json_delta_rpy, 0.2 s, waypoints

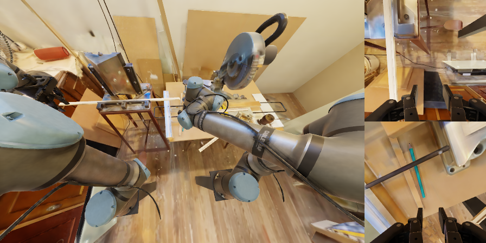R 404 -99 115, -17 5 -98, -42 -91 3, 30. L 489 596 249, -1 -6 -100, -100 0 1, 46. Camera 79 6 753, 46 -10 -88, -11 -99 6

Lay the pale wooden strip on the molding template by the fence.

{"right": {"position": {"x": -22.8, "y": 33.5, "z": -28.7}, "rotation": {"roll": 1.6, "pitch": 1.2, "yaw": 12.9}, "grip": 0.35}, "left": {"position": {"x": 0.0, "y": 0.0, "z": -0.1}}}
